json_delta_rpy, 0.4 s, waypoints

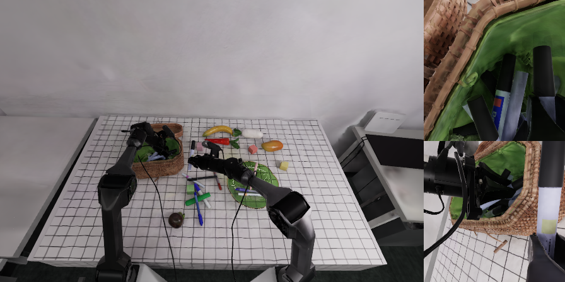R 416 80 154, 45 74 -51, 23 -64 -73, 14. L 502 215 89, 16 -29 -94, -80 -60 5, 15. Camera -65 10 894, 63 -2 -78, 1 -100 3

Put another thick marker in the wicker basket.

{"right": {"position": {"x": 0.4, "y": 0.1, "z": 0.5}, "rotation": {"roll": 0.1, "pitch": -0.1, "yaw": -0.1}, "grip": 0.00}, "left": {"position": {"x": 0.1, "y": -4.3, "z": -8.1}, "rotation": {"roll": 0.0, "pitch": 0.8, "yaw": -0.6}, "grip": 0.00}}
